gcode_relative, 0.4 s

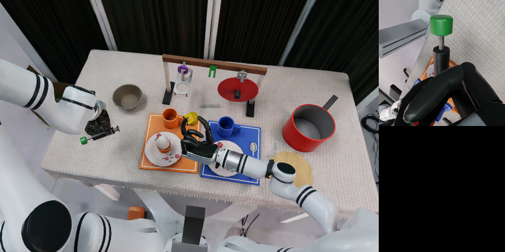R 373 45 179, 94 23 27, -7 87 -48, 43, tips -24 96 120, -41 131 137, -37 79 86, -44 88 62, -63 86 55. L 306 298 152, -23 -45 -86, 76 47 -45, 19, tips 4 95 111, 24 113 139, 24 83 82, 40 84 70, 57 81 61. Camera 5 1 834, 47 7 -88, 15 -99 0

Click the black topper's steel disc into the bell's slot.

T1 G91 G1 X0.2 Y6.0 Z2.8 A-4.3 B-6.9 C1.8 S0.0
T2 G91 G1 X7.3 Y-44.7 Z10.5 A-4.1 B3.9 C3.4 S0.1
